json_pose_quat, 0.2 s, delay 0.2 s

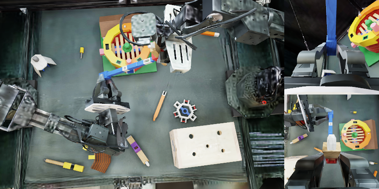R 38 -84 348, 0 38 -92, 100 1 1, 22. L 27 77 214, 97 21 -16, 1 -62 -78, 17. Camera -191 -26 901, 23 -2 -97, -5 -100 0
{"right": {"position": [0.038, -0.084, 0.348], "rotation": [0.137, -0.688, -0.699, -0.140], "gripper": 0.022}, "left": {"position": [0.027, 0.077, 0.214], "rotation": [0.347, -0.714, 0.261, -0.549], "gripper": 0.017}}

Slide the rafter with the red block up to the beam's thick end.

{"right": {"position": [0.038, -0.088, 0.345], "gripper": 0.000}, "left": {"gripper": 0.000}}
